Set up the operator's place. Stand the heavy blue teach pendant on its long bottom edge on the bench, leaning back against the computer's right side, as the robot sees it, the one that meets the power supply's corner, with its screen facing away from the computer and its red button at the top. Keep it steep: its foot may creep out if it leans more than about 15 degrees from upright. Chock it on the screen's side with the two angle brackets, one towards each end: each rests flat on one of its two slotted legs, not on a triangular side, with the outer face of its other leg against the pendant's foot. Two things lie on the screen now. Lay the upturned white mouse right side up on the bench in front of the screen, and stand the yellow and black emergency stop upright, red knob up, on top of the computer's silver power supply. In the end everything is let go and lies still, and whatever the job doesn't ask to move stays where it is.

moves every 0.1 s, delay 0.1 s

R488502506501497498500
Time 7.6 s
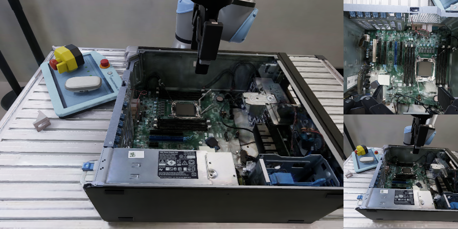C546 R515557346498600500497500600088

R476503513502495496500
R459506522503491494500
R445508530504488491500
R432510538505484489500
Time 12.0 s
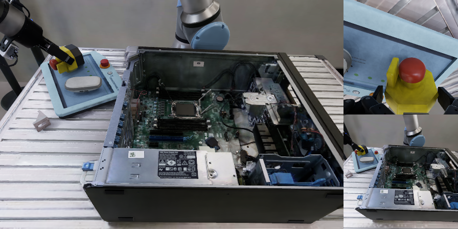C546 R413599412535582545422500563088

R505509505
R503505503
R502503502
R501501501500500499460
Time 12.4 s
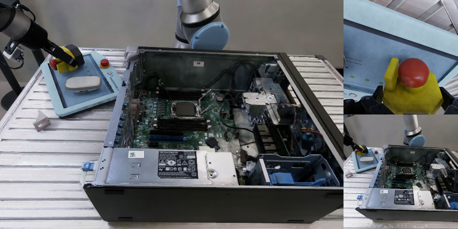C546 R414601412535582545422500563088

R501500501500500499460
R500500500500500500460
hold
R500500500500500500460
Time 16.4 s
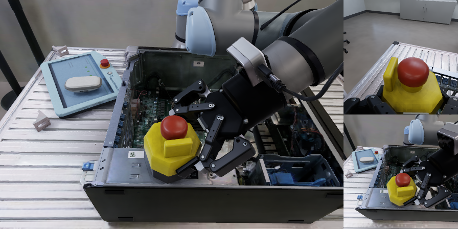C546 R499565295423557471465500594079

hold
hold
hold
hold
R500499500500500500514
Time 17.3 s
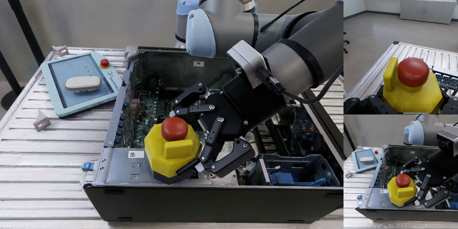C546 R499565295423557471465500594088

R510474504
R514454505
R517438505
R504432511501500495500
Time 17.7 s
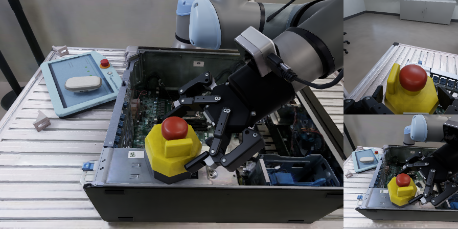C546 R501558296423557471465500594088

R491431516502500490500
R466450530505501479500
R445470542507502470500
R431489553509502462500
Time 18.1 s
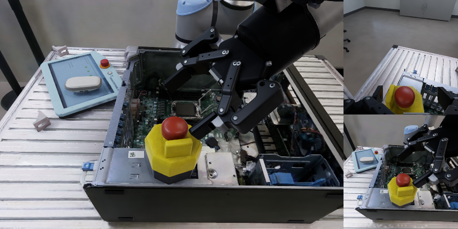C546 R497544301430566473465500594088

R423502560510503457500
R424513565510503454500
R426520568510503453500
R431529570510503453500
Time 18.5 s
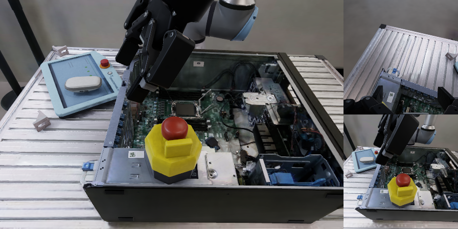C546 R478546315457589484468502595088

R435536572510503452500
R438542573510504452500
R440546574510504452500
R441549574510504452500
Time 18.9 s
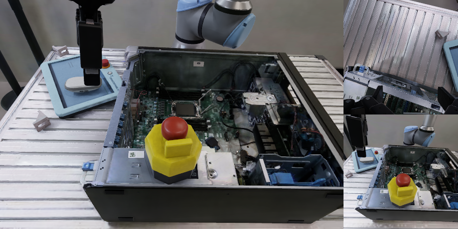C546 R462556332494600495472503596088

R442550575510504452500
R442550575510504452500
R442551575510504452500
R442551575510504452500
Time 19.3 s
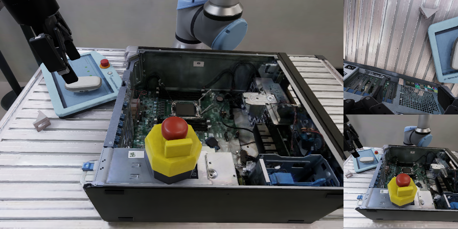C546 R445570352538592506477503597088

R442551575510504452500
R444549572510504454500
R446547569510504456500
R453541561509503461500
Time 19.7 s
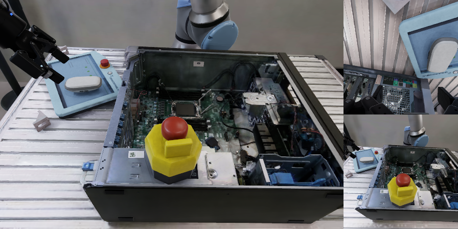C546 R431582368570570513481501598088

R458536554508503466500
R471525538505502476500
R481516525503501485500
R489509514501501492500
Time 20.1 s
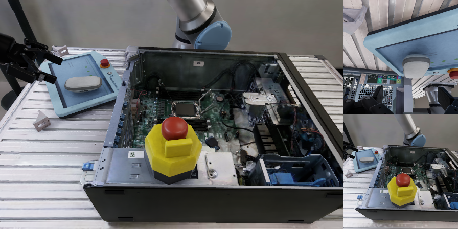C546 R423589378584552515483499598088

R494504507500500496500
R497502503
R498501502
hold
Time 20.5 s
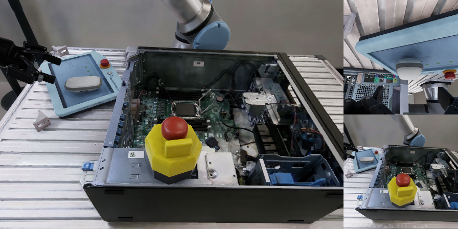C546 R422589380585550515483500598088

hold
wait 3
R510508501
R519517503500498500500
R529527504500497500500
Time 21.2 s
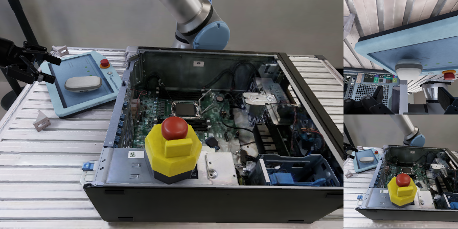C546 R423591380585550515483500598088

R536533506500496500500
R536534505500496500500
R533532505500497500500
R527526504
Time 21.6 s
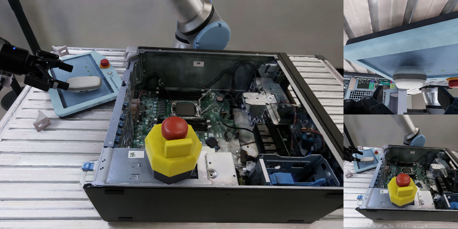C546 R432599382585550518479500598088

R522522504
R516514503
R510509502
R506504501
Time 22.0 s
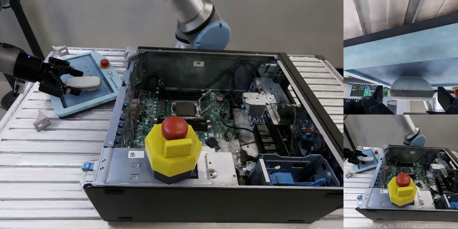C546 R436603383585550518479500598088

R503502500
R502500500500500501460
R501499499500500501460
R501499499500500500460
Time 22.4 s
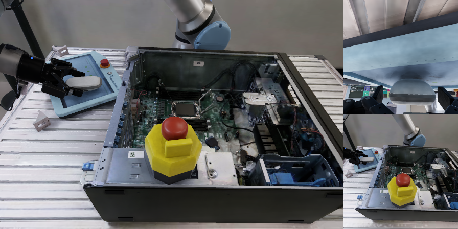C546 R436604383585550518479500598088

hold
R500500500501500500460
R500500500501500500460
R500500500500500500460
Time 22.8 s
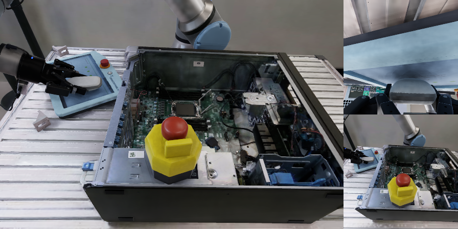C546 R436604383585550518479500598062

R500500500500500500460
hold
R497486500
R494473499
R492455494509505500490
R491442490517509500490
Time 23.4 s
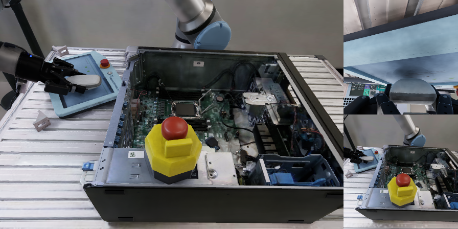C546 R436600382585550519479499598062

R493434482533518499490
R494430475545524499490
R496429470554529499490
R496430467560532498490
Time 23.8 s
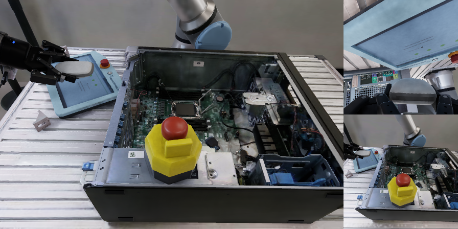C546 R434584378588545519494471596062

R497438464563534498490
R497445462565535498490
R496458458566536498490
R496469455566536498490
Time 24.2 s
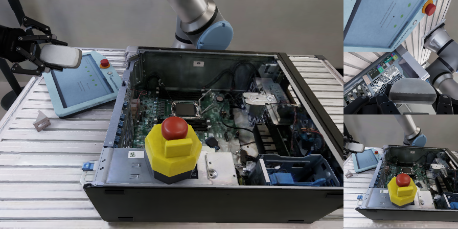C546 R433569369592536514518427566062

R495484451566536498490
R495496447566536497490
R494512443566536497490
R494524440565536497490
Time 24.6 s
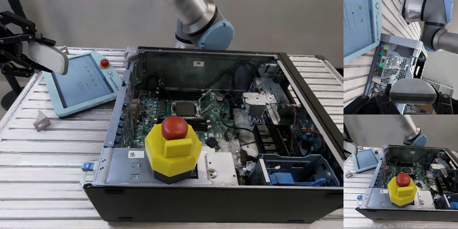C546 R432566357595531503530405510062

R494534438565536497490
R493541437565536498490
R493544436565536498490
R493546436566536498490
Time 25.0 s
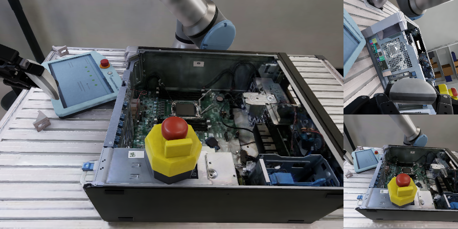C546 R431575340594532490522420444062

R493547435566536497490
R493547435565536497490
R493547437563535498490
R493547440561533498490
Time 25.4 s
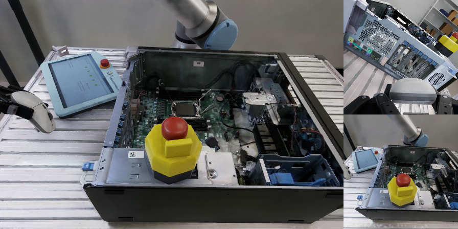C546 R430585327591539483502456410062

R494546452549527498490
R496545462538521499490
R497540476524514499490
R498536485514508500490
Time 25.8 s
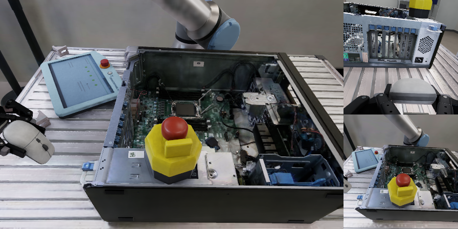C546 R429596316587546481481494402062

R495528493507504500490
R492521498503502500490
R488517502
R484515503
